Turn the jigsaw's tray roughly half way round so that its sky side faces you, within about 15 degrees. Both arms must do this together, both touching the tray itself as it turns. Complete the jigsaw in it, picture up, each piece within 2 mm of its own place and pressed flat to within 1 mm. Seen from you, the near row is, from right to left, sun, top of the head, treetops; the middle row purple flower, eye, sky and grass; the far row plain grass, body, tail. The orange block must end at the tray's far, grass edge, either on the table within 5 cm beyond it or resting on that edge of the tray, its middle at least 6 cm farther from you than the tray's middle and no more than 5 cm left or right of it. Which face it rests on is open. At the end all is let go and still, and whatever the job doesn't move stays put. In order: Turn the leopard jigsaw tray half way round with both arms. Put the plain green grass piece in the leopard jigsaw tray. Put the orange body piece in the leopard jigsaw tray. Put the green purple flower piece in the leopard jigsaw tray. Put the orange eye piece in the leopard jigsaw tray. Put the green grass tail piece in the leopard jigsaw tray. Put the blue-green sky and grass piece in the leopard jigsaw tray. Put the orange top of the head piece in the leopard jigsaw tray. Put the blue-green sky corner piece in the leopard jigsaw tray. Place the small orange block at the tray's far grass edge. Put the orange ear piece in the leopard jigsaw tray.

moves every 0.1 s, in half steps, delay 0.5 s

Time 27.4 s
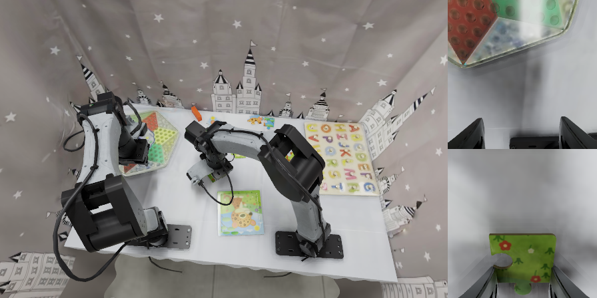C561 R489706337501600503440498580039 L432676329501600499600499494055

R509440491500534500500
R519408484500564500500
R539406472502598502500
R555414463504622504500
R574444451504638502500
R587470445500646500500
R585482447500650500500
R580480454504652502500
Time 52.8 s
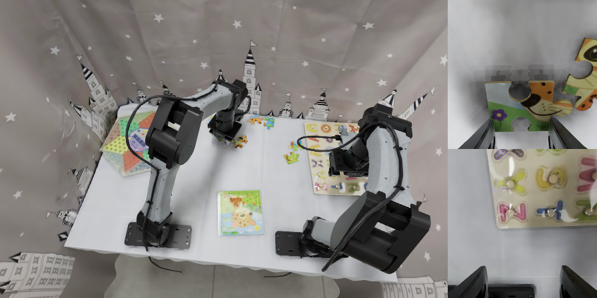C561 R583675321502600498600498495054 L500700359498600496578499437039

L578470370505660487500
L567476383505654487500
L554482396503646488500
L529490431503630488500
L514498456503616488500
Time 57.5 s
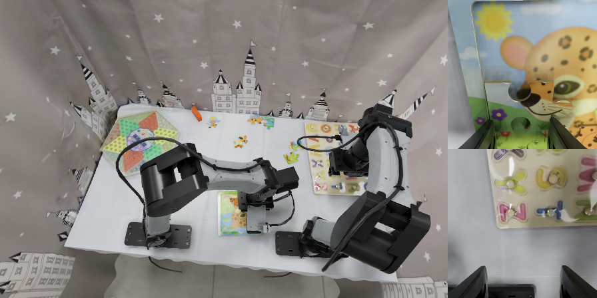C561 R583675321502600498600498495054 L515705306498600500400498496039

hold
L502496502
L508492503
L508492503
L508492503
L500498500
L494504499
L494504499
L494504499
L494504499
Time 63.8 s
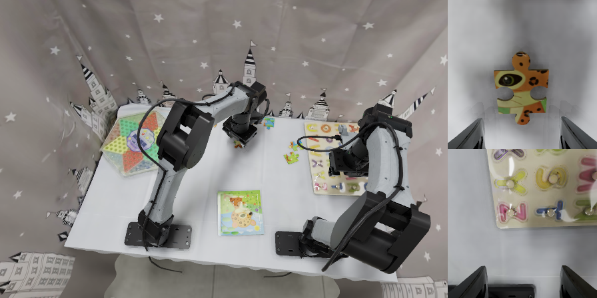C561 R583675321502600498600498495054 L510701362500600500575500434055

L500526500
L502524500
L502518502
L502512502
L500510502
L500510502
L500510500
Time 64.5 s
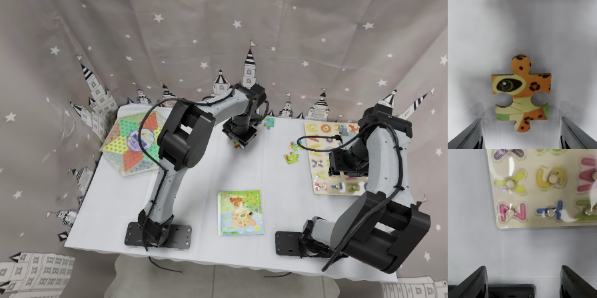C561 R583675321502600498600498495054 L510704362499600499575500434055

L500508500
L500506500
L500504500
L500504500
L500504500
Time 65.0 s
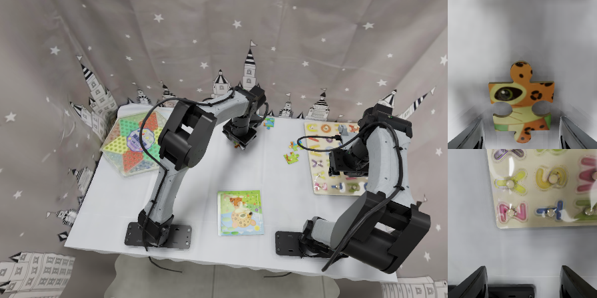C561 R583675321502600498600498495054 L510706362500600500575500434055

L500504500
L500504500
L500504500
L500504500498500502480
L500504500498500502480
L500504500498500502489
L498504500
L498504500
L498504500
L498488498500502500500
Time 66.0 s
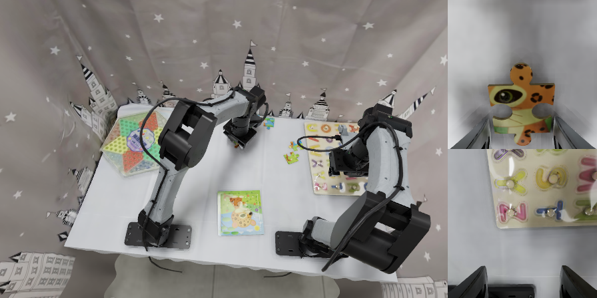C561 R583675321502600498600498495054 L510706362500600500575500434038

L500472496500506500500
L500442478500540500500
L500414460500572500500
L504416415502612498500
L512416380503638494500
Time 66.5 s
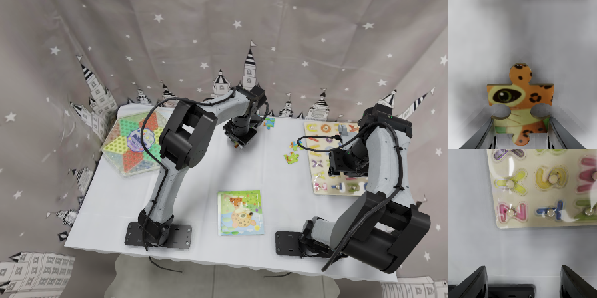C561 R583675321502600498600498495054 L510706362499600499575500434038

L513430350505654491500
L517448350505660489500
L516464354505662489500
L518470360505662487500
L518474372505656485500
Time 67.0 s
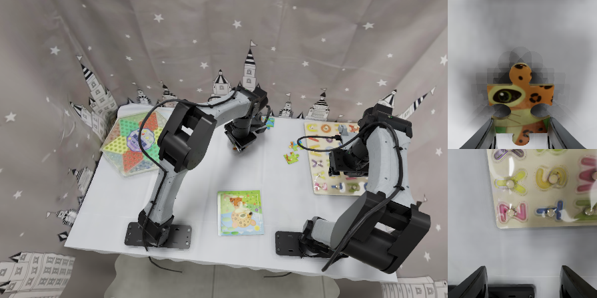C561 R583675321502600498600498495054 L508701351496600495543497410038

L517474382505648485500
L510486415503630486500
L504498441503616486500
L499506468503598488500
L498508480503586488500
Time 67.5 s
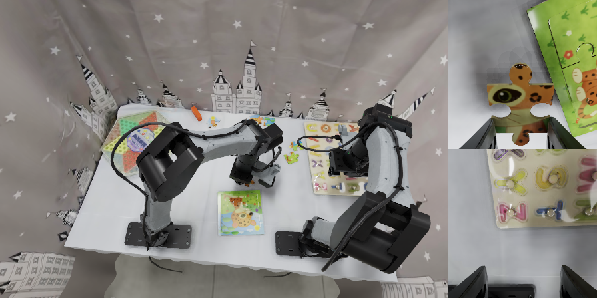C561 R583675321502600498600498495054 L508697319493600496448493415038

L505500485503570486500
L507494487503558486500
L507488491505544485500
L507484493503536488500
L508482495503526488500
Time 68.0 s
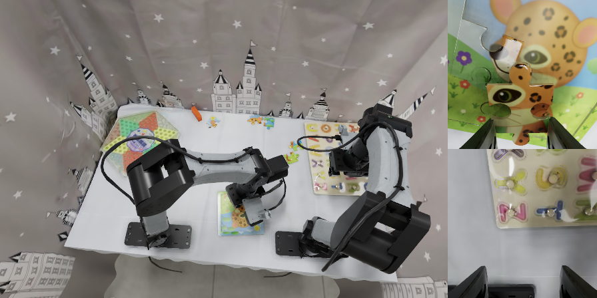C561 R583675321502600498600498495054 L506701308492600497406492467038

L506480497503518490500
L504480498503512490500
L504478496503508492500
L502478496503508492500
L502478496503506492500
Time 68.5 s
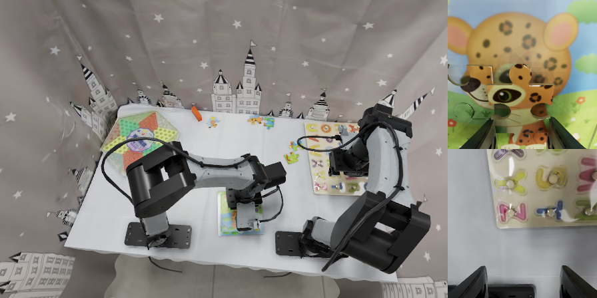C561 R583675321502600498600498495054 L506704307494600498401494491038

L502480498503506494500
L502488498
hold
hold
hold
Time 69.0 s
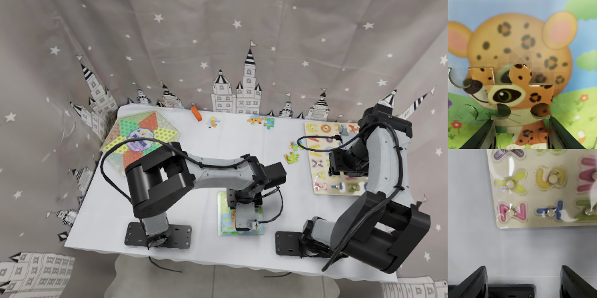C561 R583675321502600498600498495054 L506703307496600499400496495038

hold
hold
L496506498498498500500
L493510495
L493516493498496500500
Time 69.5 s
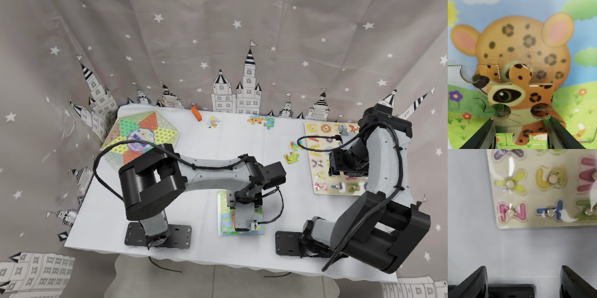C561 R583675321502600498600498495054 L507701307498600500400498497038

L499512494
L503508494
L505508493502496496500
L506506495502496496500
L508502497501496494500
L510500501501494494500
L508498503501494494500
L510498503500494496500
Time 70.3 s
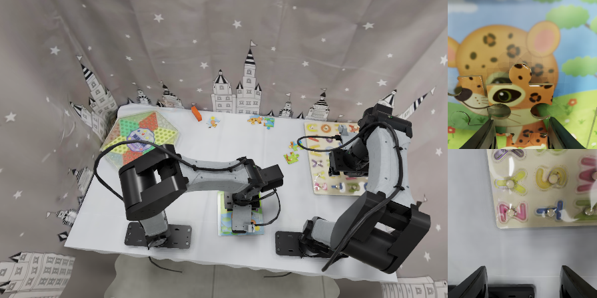C561 R583675321502600498600498495054 L504704305496600499400496497038

L508498503500496496500
L508498501
L506498501
L504498502
hold
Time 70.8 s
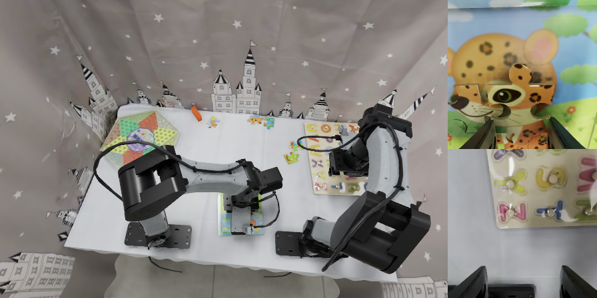C561 R583675321502600498600498495054 L504704305497600499400497497038

hold
hold
hold
hold
hold
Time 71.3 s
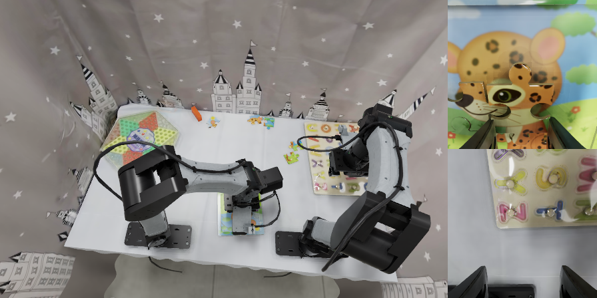C561 R583675321502600498600498495054 L505704305498600499400498496038

L506496499
L510494503
L510494503
L506496501
L496504496
L489508495
L488508497
L488508497
L490508497
L489508495
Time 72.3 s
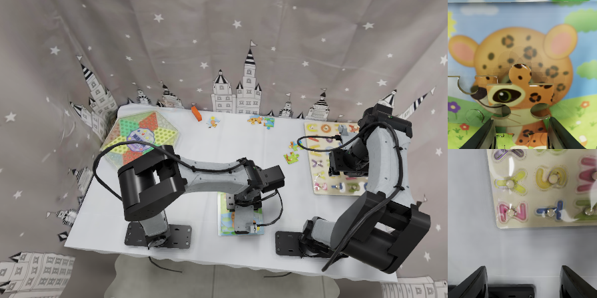C561 R583675321502600498600498495054 L507703305500600500400500496038

L489508495
L490508497
L494504499
L498502498
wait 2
L496502504
L495502509
L495502507
